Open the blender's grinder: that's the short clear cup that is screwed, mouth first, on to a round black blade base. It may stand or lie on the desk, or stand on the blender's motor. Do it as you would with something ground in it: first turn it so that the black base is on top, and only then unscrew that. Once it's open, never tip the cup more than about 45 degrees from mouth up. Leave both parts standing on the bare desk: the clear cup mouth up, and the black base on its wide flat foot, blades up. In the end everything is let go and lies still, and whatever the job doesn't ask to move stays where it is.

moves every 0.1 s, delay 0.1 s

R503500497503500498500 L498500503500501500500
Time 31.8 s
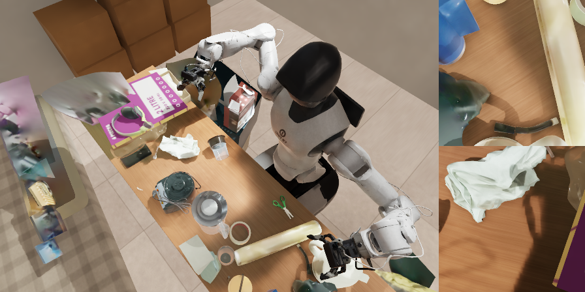C560 R460744457458558430415502553121e557717539 L578743273422560481479503598120e679752321

R506500493506500496500 L495500507500502500500
R513500483514498494500 L489500517500505500500
R519501476522496492500 L484500524500508501500
R528500464530489492500 L477500533500511501500
R533500457534485493500 L473500540500512501500
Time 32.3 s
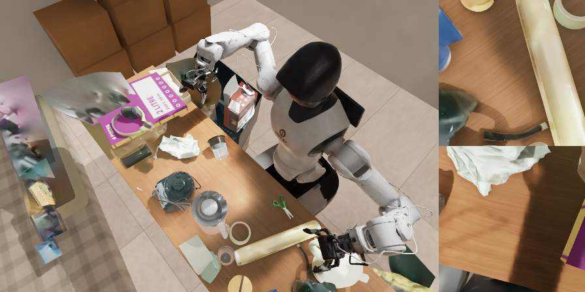C560 R466745451466579448414497551121e547713536 L573743281420559488487503599120e679751320

R537507450536482491500 L469501548501514502500
R544517447544480489500e474375411 L467501551502515502500
R553535436548474488500e478368385 L467502551502515502500e496480488
R559551421548469488500e473387360 L467501551501514502500
R561567420541467489500e471424356 L468504552502514501500
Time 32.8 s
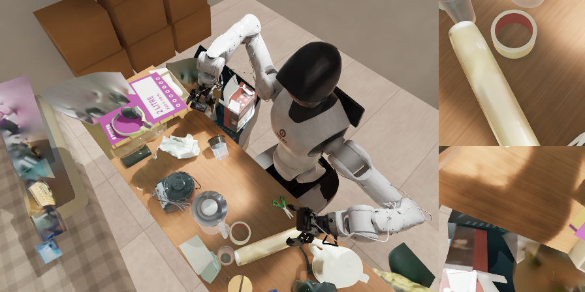C560 R480748436482597486405486527121e531690515 L555742305417555509511500599120e676745316

R556570432532470491500e477463371 L468504552502515502500
R540560457522476493500 L470504548501514503500
R527550468516479494500 L473505546501513502500
R520544477512483494500 L478505537500511502500
R515539483509486495500e497511449 L483504530500509502500
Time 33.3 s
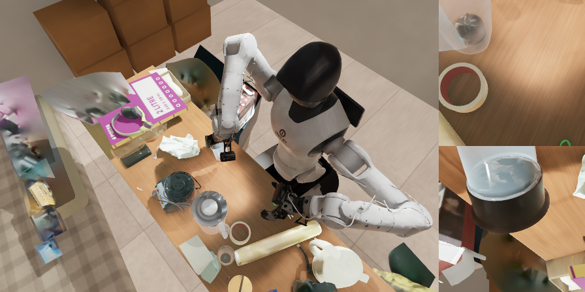C560 R502777411491596525403497478121e522674464 L539742329418549530534499594120e670731308

R507527491505492497500e502506467 L489504519500506501500
R502517498503496499500 L493504513499504500500
R499507500 L497502506
R500502500 L499501502
hold
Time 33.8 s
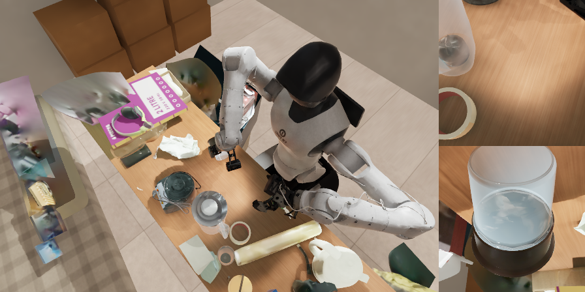C560 R505787408492595530405502467121e521677452 L534742337420547536541501591120e666724306

hold
R498502505
R497503511501501501500
R495507522
R492511528
R492516530
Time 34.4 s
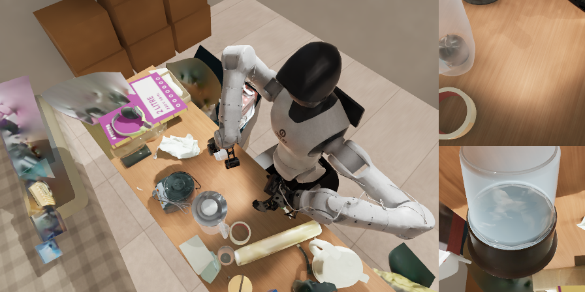C560 R503789414491595531405502468121e520677454 L534742337420548536541501591120e666724306

R493519528
R496522520
R499525514500502499500
R500522509
R500518507e496506492
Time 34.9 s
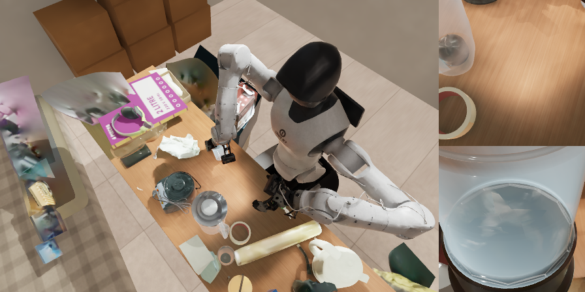C560 R499799424491595531405501469121e516679458 L534742337420548536541501591120e666724306

R501511504501500500460e499503493
R501505503501499500460
R501501502501499500460
R501501501500500500460
R501501501500500500460
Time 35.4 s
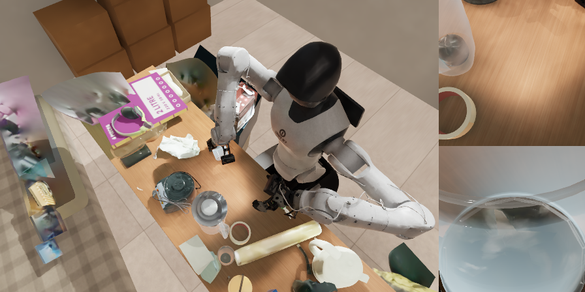C560 R499803425491595531405501469096e515681456 L534742337420548536541501591120e666724306

R501501501500500499460
hold
hold
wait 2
R501495500
R501489500
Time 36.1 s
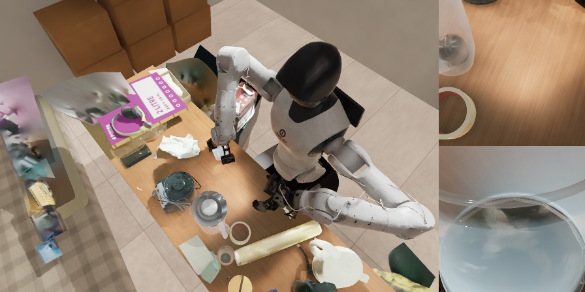C560 R499803425492595531405502469096e515680457 L534742337420548536541501591120e666724306

R500474500
R499462498
R498454496
R497451496
R497449492495501502490
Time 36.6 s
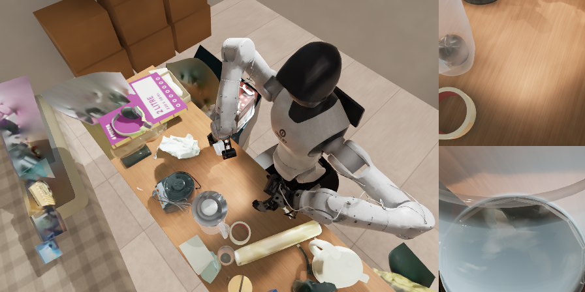C560 R501788426493594532405504469096e521674464 L534742337420548536541501591120e666724306

R498448489491503503490
R500455485487509503490
R501462482484515504490e527487524
R503470479479524503490e526490525
R503474477476530503490
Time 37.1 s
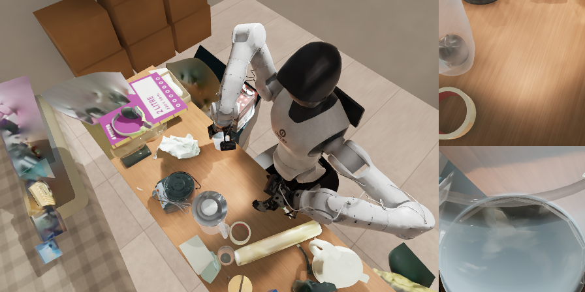C560 R502767419495599514401496487096e531668477 L534742337420548536541501591120e666724306

R505476474472536498490
R507476470468540494490
R508475468467540489490
R510475467467539485490
R509476466467537479490
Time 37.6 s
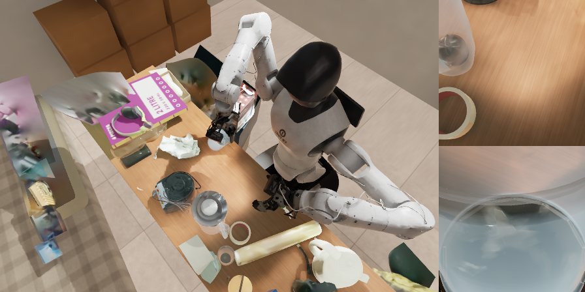C560 R505755402498593463417519553096e537670494 L534742337420548536541501591120e666724306

R510476467467534475490
R510479468467531470490
R511483468468528467490
R511488469469523462490e473532517 L500502501501501501500
R512492469470519459490e468533508 L499503503502502502500
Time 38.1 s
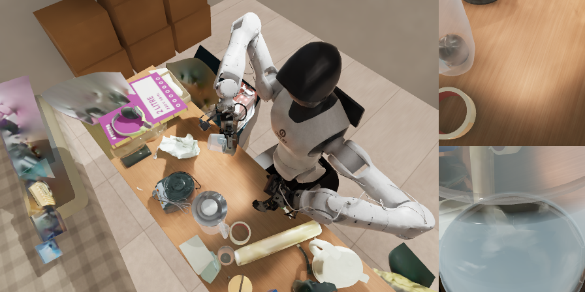C560 R509743384503555417483582554096e529684510 L534742337420547536541501591120e666724306

R510496471472516456490 L498509506503503507500
R512498472473511454490 L497513509505505511500
R510500475477506453490 L497519516508507512500
R510502477481503453490 L495521518509507513500
R505501481485501455490 L490524526509508513500
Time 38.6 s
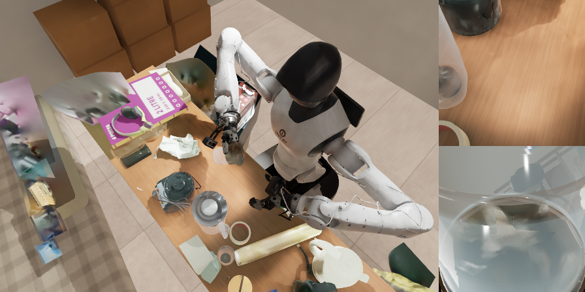C560 R514739370506506400563577509095e511702507 L531746343416528546548502587120e665725306

R505501483488498456490 L485525532509508513500
R503500487491497462490 L481524534507506511500
R503500490494496468490 L479523535505505508500
R501499494497497477490e492525498 L480516532502504505500
R499499497498498484490e496524504 L482510528501503502500
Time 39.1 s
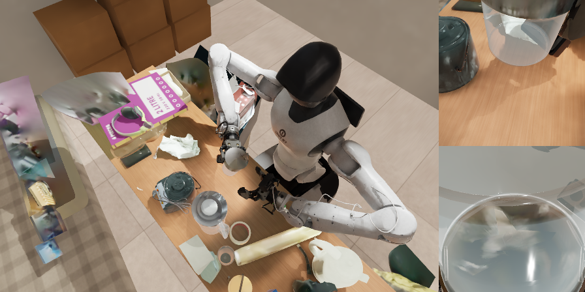C560 R517740363507486401598520504095e500714498 L521753359417502556556504582120e645713299

R496497499499500491490 L487503518
R497497500499500497490 L492502511
R498497500e500509504 L496500504
R497497500e500509504
R497497500
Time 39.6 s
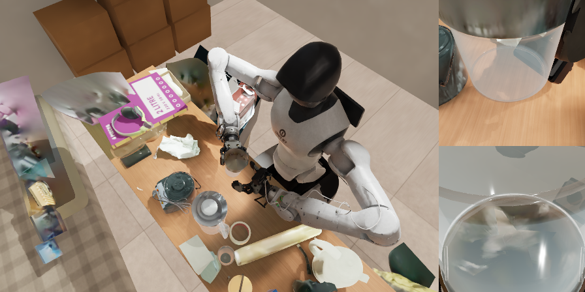C560 R518741362507484401599508506095e499721499 L516755366419501558558504581120e633711298

R498497500
R499498500
hold
hold
hold
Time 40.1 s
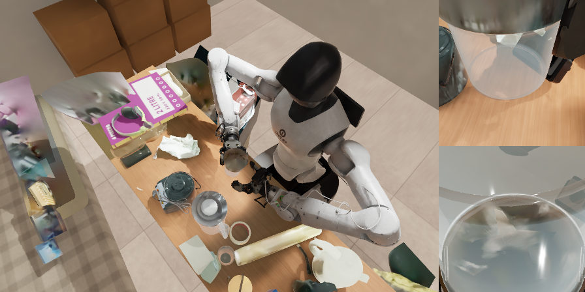C560 R517740362506484402599509505095e499722500 L516754366419501558558504581120e633711298

hold
L497501501
L493501502500500499500
L487501507
L483502510500500498500
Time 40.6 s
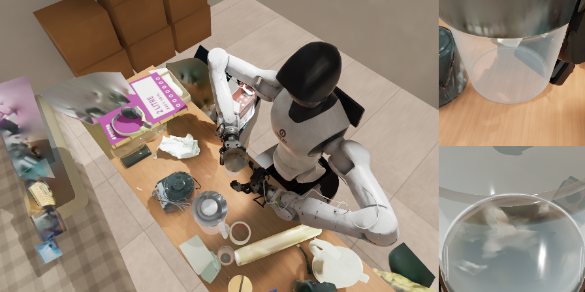C560 R517740362506484402599509505095e499722500 L514755367418501558558503582120e630711298

L483502513500500499491
L484501514499501500491
L488501511500501500460
L491500507500500500460
L496500503500500500460
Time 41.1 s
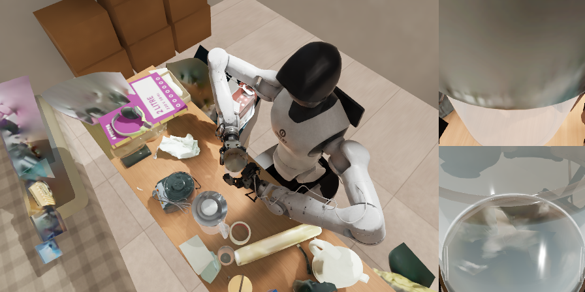C560 R517740362506484402599509505095e499722500 L507755372419502558558503581091e620710299

L499500501500500500460
L499500501500500500460
L499500501500500500460
L500499501
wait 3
R504500501500497500490 L502499502499503500490
R506500501501494500490 L503499503499505500490
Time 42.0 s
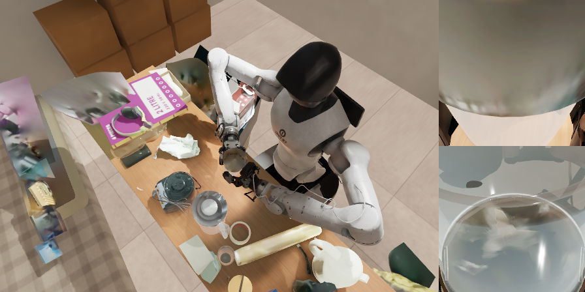C560 R516740362506484402599509505095e499722500 L506756373419503558558502581082e618710299

R510500504501488500490 L507499506499511500490
R514500506501483500490e502507506 L511500508499517501490
R516500508501480500490e500506502 L513500510498521501490
R517500509502478500490 L513501510498522500490
R516500509502477500490 L513500509498523500490
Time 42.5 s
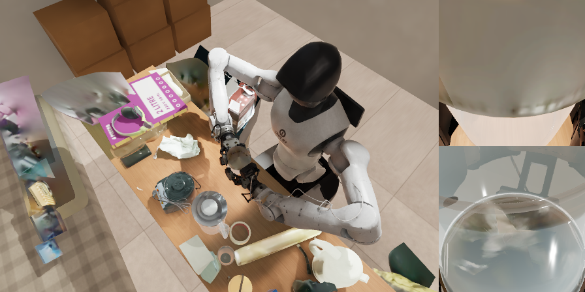C560 R523740366533486407594508532095e499723501 L512756378438504578578503562082e616710300

R516499508501477500490 L513500508498523500490
R514500507501479500490 L511500506498520500490
R512500507501481500490 L509501505499517500490
R509500505501487501490 L505502504500512500490
R505502502501493501490 L501502502500507501490
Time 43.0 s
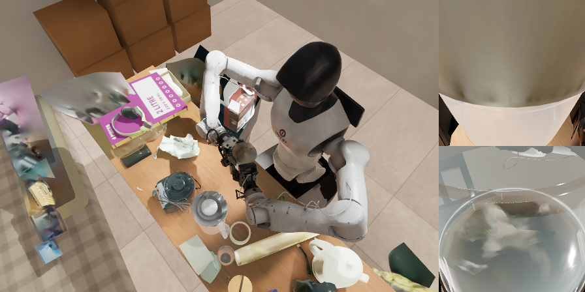C560 R531740370565487425576507564095e497721494 L520757384470507595596505529082e606710302

R504501501501496500490 L501502501500503501490
R503501500 L499502500e493494504
R503501500 Le494492504
R502501500e500494497
R502501500e500494497 L500497500
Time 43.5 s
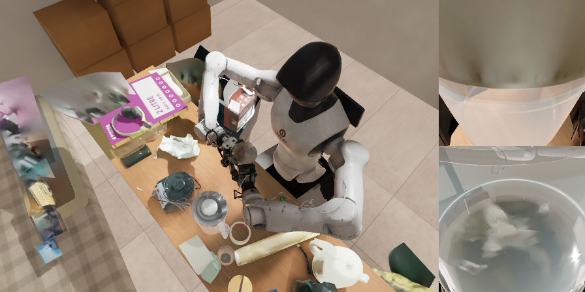C560 R532740371568488428573507568095e496720492 L520759385475507596597505525082e602710303

R502501500 L499497500
R502501500 L499497500
R502501500 L499497500
R502501500 L499497500
R502501500 L499497500
R501501499500502500490 L498500499501497500490
R499501498500505500490 L496504498501495500490
R498500497499510500490 L494512497501490500490
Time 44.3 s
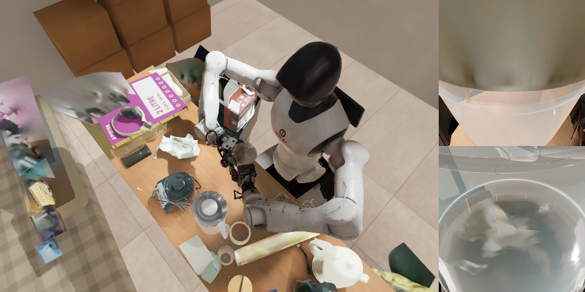C560 R531740370566488426575507566095e496720492 L520759384472507596596505528082e603710303

R495499496499515500490 L491519496501485500490
R493500498499517499490 L492523493502482499490
R490499500499517499490 L493524490502482499490
R487499505499515499490 L496523485502484499490
R485499509499513500490 L499521482502487499490
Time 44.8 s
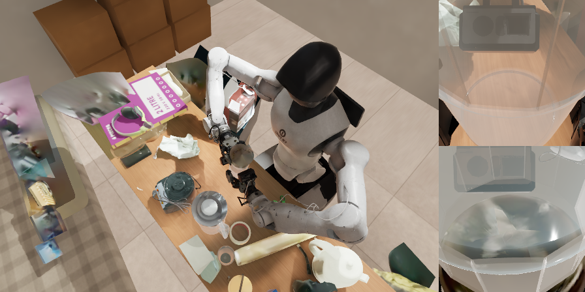C560 R526740368543487411590508542095e500721501 L514769379446505584584505554081e608714301

R483500511499509499490 L501514479501490499490e508501497
R483499512500504499490 L502508478500493499490e508495499
R483500510500505505490 L500501478499490498490
R480500508499507511490 L499499477498486497490
R484499506496509522490 L500498481497483496490
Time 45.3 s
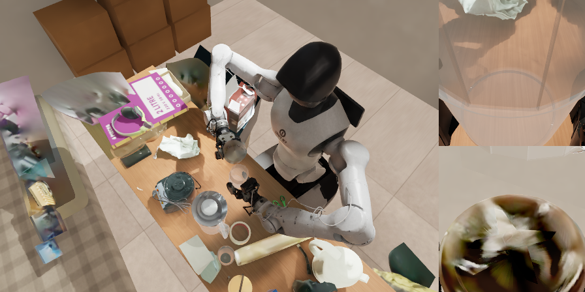C560 R517740373531488406595513530095e504724509 L513776367431508572572503569081e614715299

R486499503494511532490 L499499484496480495490
R488499503493512542490 L500503487496479495490
R488499503494513549490 L501508488497478496490
R488499504496513552490 L502516489497478496490
R488499504498512553490e510494510 L503522490497479495490
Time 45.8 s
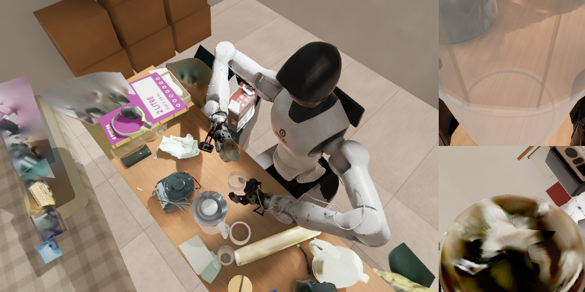C560 R508741374516496401564577507095e508725515 L511780355410519538540505592081e623714297

R488505503501511553490e507492507 L503524493498483495490
R488511503504510553490 L502523496499486497490
R489522504506508552490 L502522498500491498490
R489532504509507552490 L502521501501495499490
R491544503512505552490 L500517500e481505503
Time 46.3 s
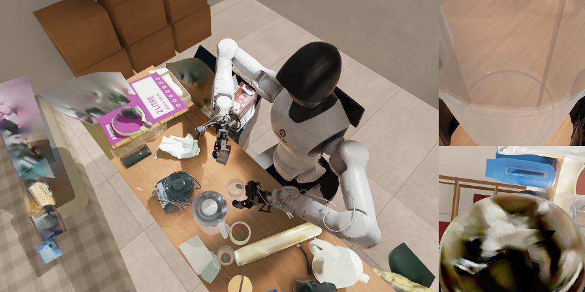C560 R501746376494507400470595509095e510723517 L513792349404526512514506599081e618721297

R493550502514504551490e485478477 L500515501e480500504
R496556503517502549490e480472466 L500511501
R500556503519500548490 L499510499
R501555502517500539490 L500510500
R503556502515499530490 L500509501e485498504
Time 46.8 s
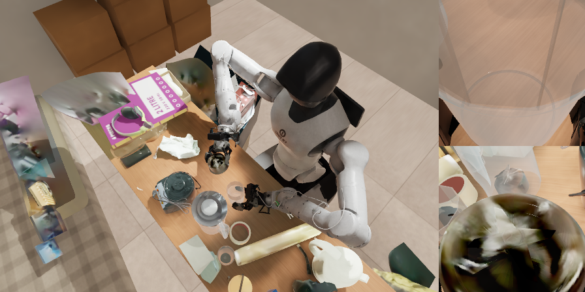C560 R497769377475517405408527529095e503715504 L513799348404526511512506599081e612723298

R502551502511500518490 L499505501e484494505
R502545502508501508490 L499503501
R501535501504501503490
R501529501
R500523502 Le490492504
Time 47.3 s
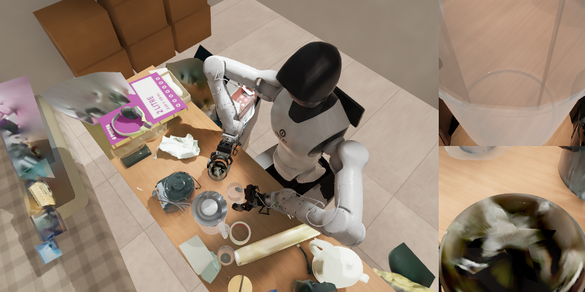C560 R497790377469522408405500532095e495719487 L513802348404526510512506599081e607723300

R500518502 Le488491505
R499512501 L499498501
R499509501 L499498499
R499505501 L500498499
R500503501
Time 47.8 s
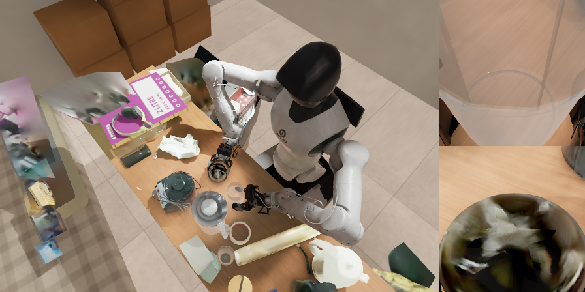C560 R497796377469523408405500532095e494723485 L513801349404526511513506599081e605721301

R499502501 Le494495503
R499502501 Le494496503
R499502501
R499502501
R500502501
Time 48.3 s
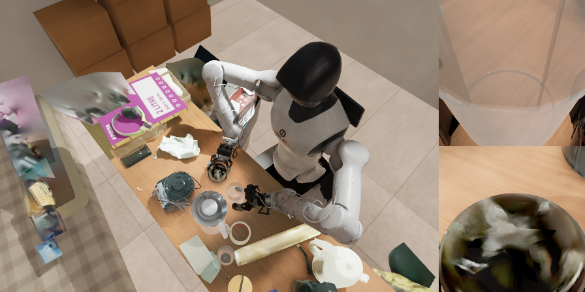C560 R497796377469523408405500532095e494723484 L513801349404525511513506599081e604720301

hold
R500503500 L500503500
R500505500 L500505500
R500504500 L500505499
R500503500 L499504499e491498504
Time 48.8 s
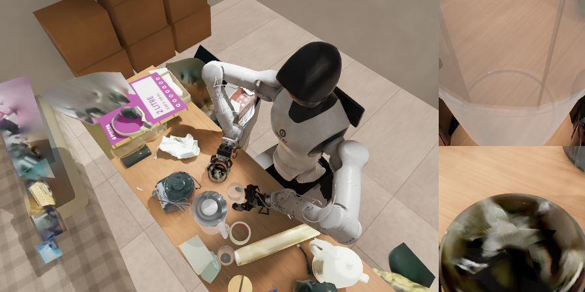C560 R497797377469524408405500532095e493724484 L513802349404525511513506599081e603721301

R500504500 L499505500e489498505
R500503500 L500504500
R500503500 L500504499
R500505500e499499492 L500506498
R500505500e499498492 L500505499e491498504
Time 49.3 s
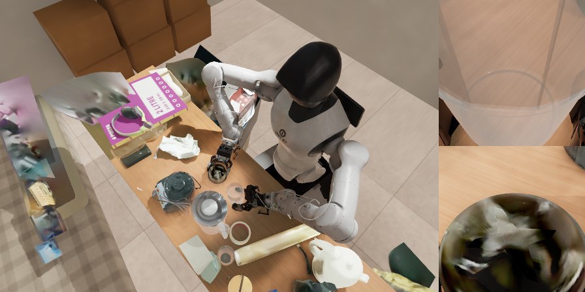C560 R497798377469523408405500532095e493725483 L513803349404525511513506599081e600720303

R500500500500500500490 L500500500
R500500500 L500500500500500500490
hold
hold
hold
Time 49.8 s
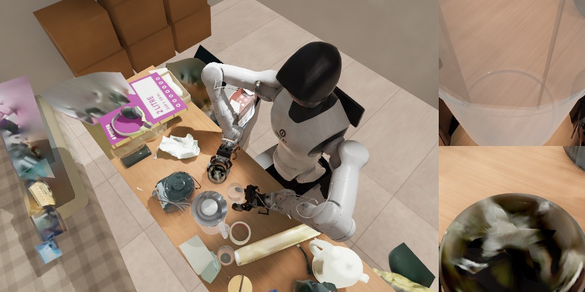C560 R497798377469522408405500532095e493724481 L513803349404524511513505599081e598720304

L499502499
L500504499
L500506500
L500500500
L500500500500500500490
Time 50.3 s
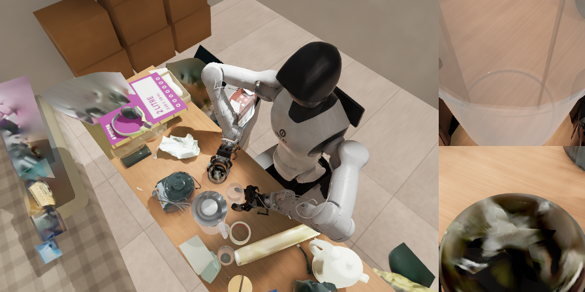C560 R497799377469522408405500532095e493724481 L512803349403523511513506599081e598721304

hold
hold
hold
hold
R500500500500500500524 L500501499500500500527
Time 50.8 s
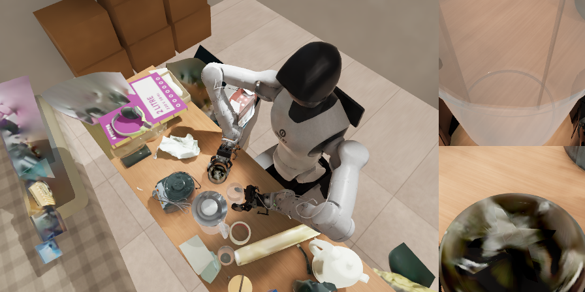C560 R497799377469522408405500532095e493725481 L512803349403523511513505599081e598721304

R500500500500500500524 L500501499500500500527
R500500500500500500521 L500500499500500500523
R500499500500500501505 L501500500500500500506
hold
hold
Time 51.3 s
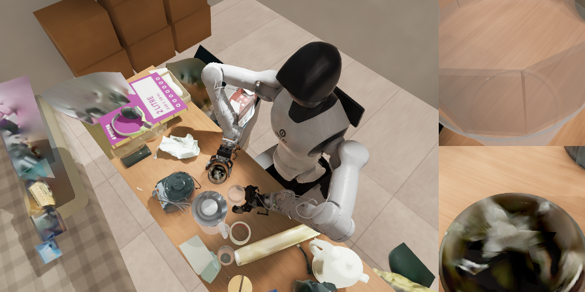C560 R497799377469523408405499532118e493724482 L512803349403523511513506599107e598721303

hold
R501498504 L505499500
R503497508 L508498499
R504490516 L516490497
R506483522 L522482496
R507472524500497500500 L525472495e522470496
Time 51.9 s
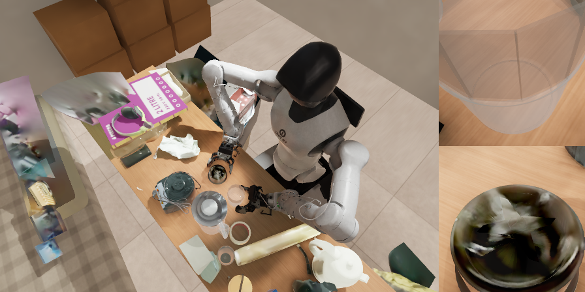C560 R499796381469522408405499531118e494721485 L517801348403523511513505599107e602718302

R508465524500493500500 L525464495e527464498
R503462518499489501500 L518462497
R500463513499486501500 L512465497
R496473507500489502500 L505474498
R494482502500492503500 L501483499
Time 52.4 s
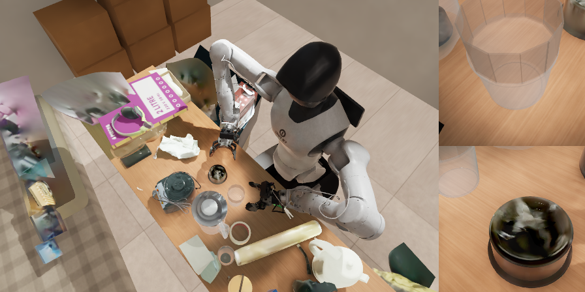C560 R504781390488522403401502513118e504704498 L526786347403523511513505599107e613703302

R496492500500496502500 L500492500
R496497500 L500497500
R498500500
hold
hold
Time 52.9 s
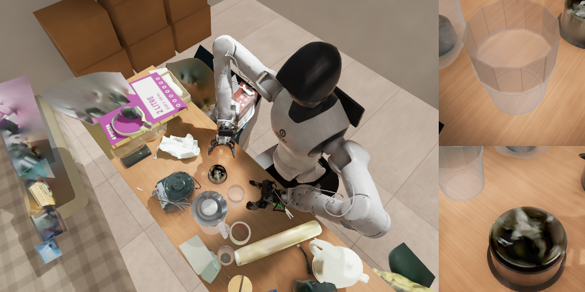C560 R504778391493522403400500508118e507699498 L527782347403523511513506599107e616700303

hold
hold
hold
hold
hold
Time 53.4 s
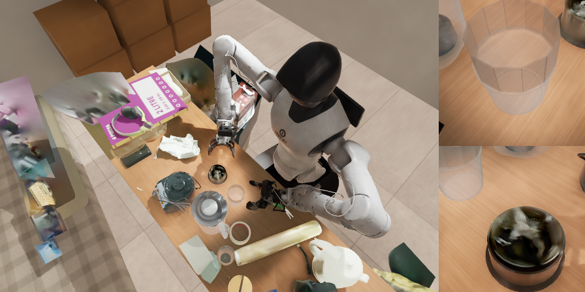C560 R503778391492522403400500508118e507699498 L527782347403523511513506599107e616700303

hold
hold
hold
hold
hold
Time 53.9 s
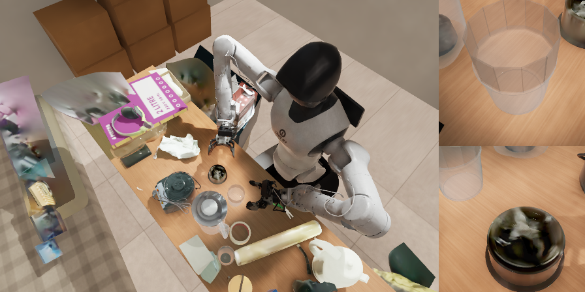C560 R503778391492522403400500508118e507699498 L527782347403523511513506599107e616700303

done
